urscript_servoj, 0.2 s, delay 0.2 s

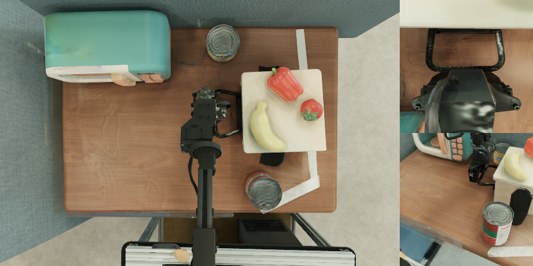R joints 3 27 4 1 59 88, 365 20 34, -5 0 -100, -100 -8 5, 49. Camera 349 14 769, -3 2 -100, 4 -100 -2
servoj([0.0453, 0.4712, 0.0709, 0.0120, 1.0231, 1.5395])
rq_move(32)

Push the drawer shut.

servoj([0.1000, 0.4323, 0.0931, 0.0060, 1.0042, 1.6056])
